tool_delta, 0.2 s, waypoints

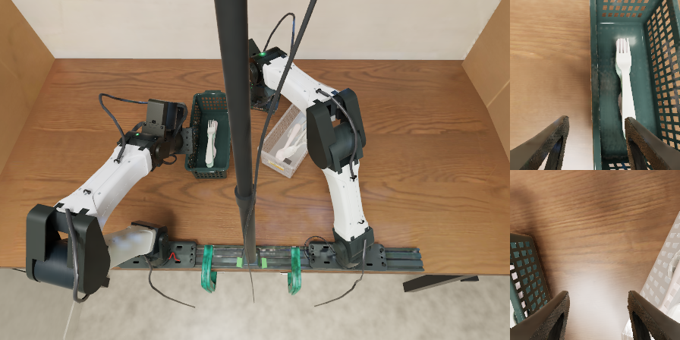R 11 718 605, -2 95 30, 97 9 -23, 47. L -208 703 484, 7 77 63, 100 -6 -5, 47. Camera 838, -1 88 48, 100 1 0

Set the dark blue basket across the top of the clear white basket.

R521457487507512487501 L500500500500500500501
